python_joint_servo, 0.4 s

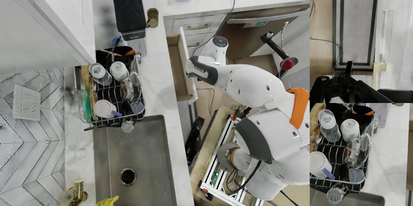R joints -4 24 -39 -127 31 141 -11, 400 -361 160, 3 6 -100, 81 58 5, 88. Camera 459 101 1070, 10 -19 -98, -89 -47 0
arm.servo_j([-0.062, 0.413, -0.677, -2.214, 0.539, 2.468, -0.186])
arm.gripper.move(0.088)

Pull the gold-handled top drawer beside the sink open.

arm.servo_j([-0.095, 0.385, -0.785, -2.289, 0.415, 2.531, -0.243])
arm.gripper.move(0.067)
